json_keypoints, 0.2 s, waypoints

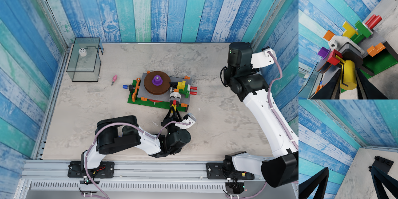R 365 -333 358, 78 -57 -26, -57 -47 -68, 68. L 242 -64 113, 99 -7 -10, -12 -67 -73, 21. Camera -177 29 949, 49 2 -87, 2 -100 -2
{"right": {"points": [271.3, -264.8, 389.2, 389.9, -312.5, 387.8, 340.0, -353.5, 328.0]}, "left": {"points": [122.9, -55.7, 125.0, 239.6, -77.6, 98.3, 244.5, -50.3, 128.4]}}

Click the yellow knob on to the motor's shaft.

{"right": {"points": [271.5, -264.7, 389.5, 390.2, -312.3, 388.2, 340.2, -353.4, 328.1]}, "left": {"points": [122.9, -55.8, 125.1, 240.9, -70.6, 106.1, 243.3, -57.3, 120.9]}}
